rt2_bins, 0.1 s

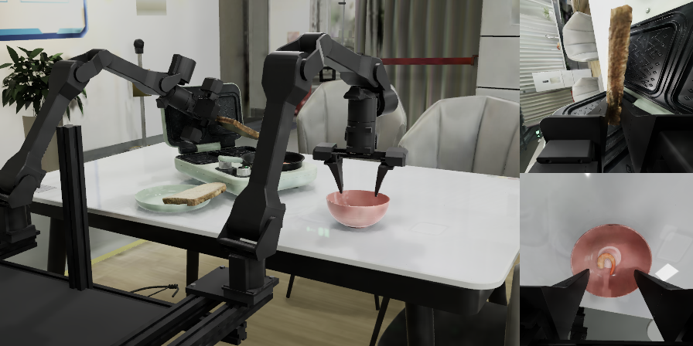R 363 -337 79, 0 1 -100, 22 -98 -1, 68. L 621 191 145, 83 -27 -49, -46 16 -87, 10. Camera -827 -832 427, 83 51 -24, 52 -85 -1

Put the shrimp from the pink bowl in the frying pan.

0 128 128 118 128 128 128 52 128 128 122 127 127 129 227
